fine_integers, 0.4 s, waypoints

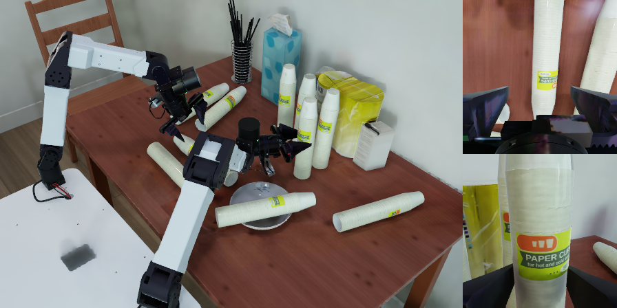R 613 -133 136, 89 -45 0, -45 -89 1, 47. L 380 110 135, 32 -10 -94, -95 -10 -31, 79. Camera -237 -854 988, 48 60 -64, 78 -62 0
61342,-13296,13555,19640,-4571,19491,4697,37981,11025,13482,-21798,20006,-4560,7931

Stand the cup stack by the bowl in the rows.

61473,-12980,13269,19742,-4440,19735,2804,37983,11021,13480,-21794,20003,-4553,8000
